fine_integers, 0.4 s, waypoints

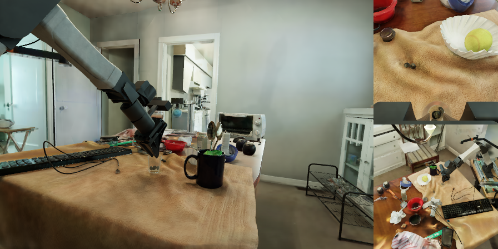R 515 148 71, 69 10 -72, 15 -99 0, 21. Camera 177 -388 235, 67 74 -9, 74 -67 5
51460,14783,7071,-28549,-2202,-11541,2070

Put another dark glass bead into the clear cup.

53766,16827,12542,-26371,-5106,-12009,2150
